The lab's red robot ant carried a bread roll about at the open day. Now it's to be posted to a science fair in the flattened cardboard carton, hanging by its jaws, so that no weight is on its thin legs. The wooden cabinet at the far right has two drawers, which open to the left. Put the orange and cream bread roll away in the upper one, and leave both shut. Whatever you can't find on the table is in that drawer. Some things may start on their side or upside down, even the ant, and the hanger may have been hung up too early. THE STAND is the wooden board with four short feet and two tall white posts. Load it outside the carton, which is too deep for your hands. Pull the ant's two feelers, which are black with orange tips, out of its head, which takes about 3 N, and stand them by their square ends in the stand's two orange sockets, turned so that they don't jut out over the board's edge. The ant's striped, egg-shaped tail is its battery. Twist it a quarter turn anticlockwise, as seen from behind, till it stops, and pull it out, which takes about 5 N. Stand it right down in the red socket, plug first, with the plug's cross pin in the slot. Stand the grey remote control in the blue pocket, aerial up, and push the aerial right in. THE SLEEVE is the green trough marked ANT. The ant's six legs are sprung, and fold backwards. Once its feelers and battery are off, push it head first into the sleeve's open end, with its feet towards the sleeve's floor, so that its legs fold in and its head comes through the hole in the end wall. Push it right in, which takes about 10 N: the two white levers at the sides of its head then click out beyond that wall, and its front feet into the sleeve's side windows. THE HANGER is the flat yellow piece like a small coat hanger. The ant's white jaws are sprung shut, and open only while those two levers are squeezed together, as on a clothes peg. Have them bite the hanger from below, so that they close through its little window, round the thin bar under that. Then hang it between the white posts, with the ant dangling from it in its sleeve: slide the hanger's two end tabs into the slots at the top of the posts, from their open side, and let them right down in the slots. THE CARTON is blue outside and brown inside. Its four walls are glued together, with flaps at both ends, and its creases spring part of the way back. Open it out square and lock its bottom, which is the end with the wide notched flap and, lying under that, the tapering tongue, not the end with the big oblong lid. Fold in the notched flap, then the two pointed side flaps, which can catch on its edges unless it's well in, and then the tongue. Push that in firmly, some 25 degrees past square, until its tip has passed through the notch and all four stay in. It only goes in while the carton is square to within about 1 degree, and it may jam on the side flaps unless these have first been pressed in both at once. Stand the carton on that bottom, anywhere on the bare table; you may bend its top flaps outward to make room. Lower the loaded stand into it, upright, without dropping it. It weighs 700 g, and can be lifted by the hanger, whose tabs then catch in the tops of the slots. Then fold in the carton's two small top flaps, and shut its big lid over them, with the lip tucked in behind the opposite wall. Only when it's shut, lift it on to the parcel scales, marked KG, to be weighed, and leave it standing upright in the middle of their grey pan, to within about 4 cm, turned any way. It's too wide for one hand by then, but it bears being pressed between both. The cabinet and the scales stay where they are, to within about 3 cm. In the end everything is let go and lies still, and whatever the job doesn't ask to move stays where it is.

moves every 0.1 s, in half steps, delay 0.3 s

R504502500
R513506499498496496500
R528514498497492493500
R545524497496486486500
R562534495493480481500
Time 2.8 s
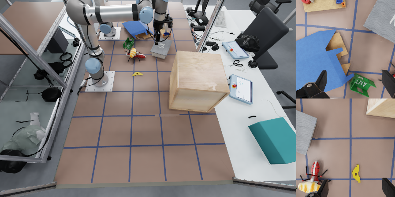C560 R522663477493600498507498400088 L514663603497600496515497401089

R579542494491474476500
R594548493486468471500
R606552495485464467500
R615556495480462463500
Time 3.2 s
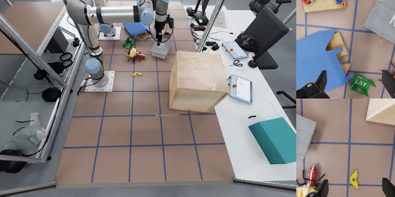C560 R527665476498600496512496401088 L514663603497600496515497401089

R619556495479460459500
R621554494476458458500
R619552495472456455500
R615546495469456457500
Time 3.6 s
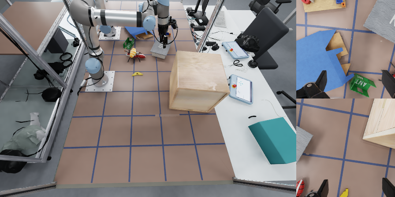C560 R539671475513599490524488404088 L514663603497600496515497401089

R607542496466458456500
R596536497464460455500
R585528498464462455500
R572522497462464456500
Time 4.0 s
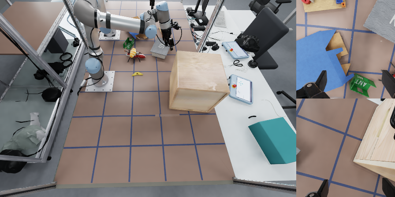C560 R554678475532593484538472412088 L514663603497600496515497401089

R558516497463468458500
R547510496462472461500
R533506495462476462500
R522502494464478466500
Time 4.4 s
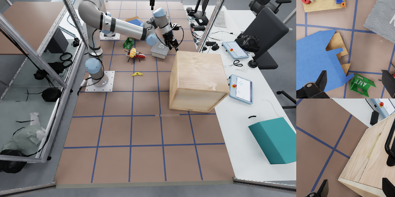C560 R565681474552582478544452424088 L514663603497600496515497401089

R513500494468482469500
R504498494471486472500
R499496494473488475500
R496496495477492480500
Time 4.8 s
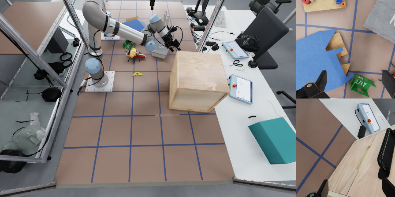C560 R570682474567569472542434438088 L514663603497600496515497401089

R494496496481494483500
R495498498488496488500
R496498500492496493500
R496500500496498495500
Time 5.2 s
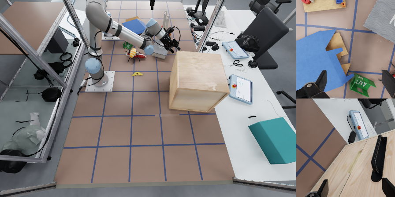C560 R570682473575558469538423448088 L514663603497600496515497401089

hold
hold
hold
hold
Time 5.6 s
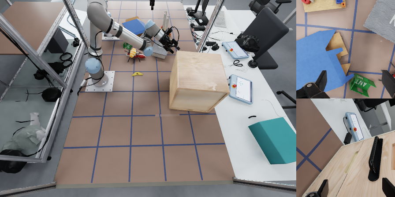C560 R570682473578553468535420452088 L514663603497600496515497401089

R504498500499500498500
R513496499494498496500
R524494500489496490500
R537490498481494483500
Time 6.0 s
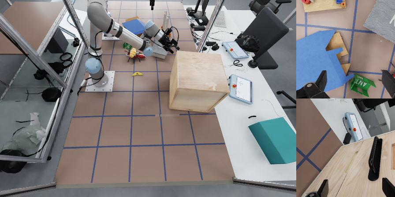C560 R569682473579553468535419453088 L514663603497600496515497401089

R545488497474492477500
R548488495467492471500
R547490491461492468500
R541492488457494465500
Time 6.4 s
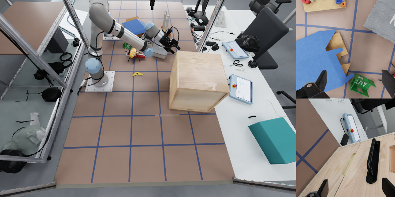C560 R572682473581548467533416457088 L514663603497600496515497401089

R531498486455498466500
R517504483455500466500
R505510482458504467500
R494514483461506470500
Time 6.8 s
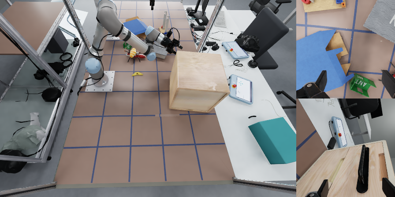C560 R577680472587532463522407472088 L514663603497600496515497401089

R485518483466508474500
R483518483472508478500
R485514487479506483500
R489510492486504489500
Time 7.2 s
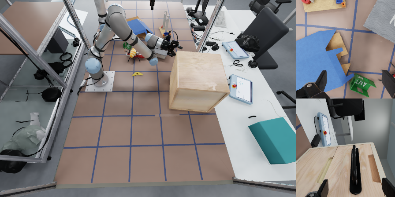C560 R579681470590513459509401489088 L514663603497600496515497401089

R494506496493502494500
hold
hold
hold
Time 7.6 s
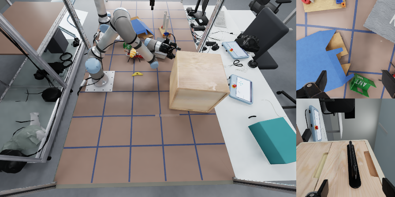C560 R577683468590501455501400499088 L514663603497600496515497401089

hold
hold
R513498494500500500460
R524498491500500500460
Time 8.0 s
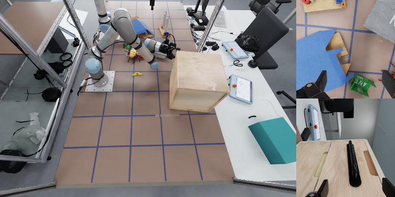C560 R576684468589500455500400500088 L514663603497600496515497401089

R533496487500500500460
R540496481
R542496480500502500461
R540498481500502500476
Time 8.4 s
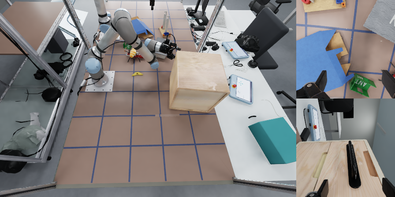C560 R577683468589500455500400500081 L514663603497600496515497401089

R538498482500502500488
R534498484500500500487
R531498486
R529500486
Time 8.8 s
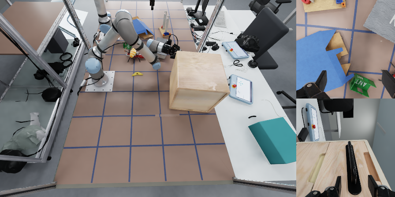C560 R582683466589500455500400500043 L514663603497600496515497401089

R525500488
R524500489
R521500488
R517500490
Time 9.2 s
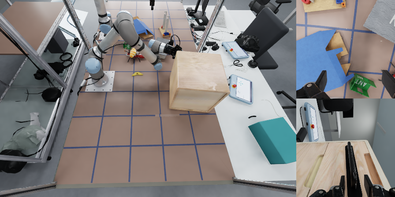C560 R586683464589500455500400500036 L514663603497600496515497401089

R515500491
R514500491
R514500491
R512500492
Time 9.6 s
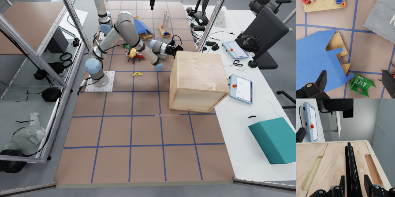C560 R589682463589500455500400500036 L514663603497600496515497401089

R512500492
R511500495
R509502496
R509502496
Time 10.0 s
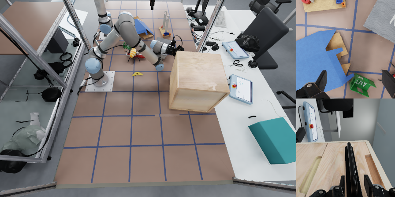C560 R590682462589500455500400500036 L514663603497600496515497401089

R508502494
R508502494
R508500494
R508500494
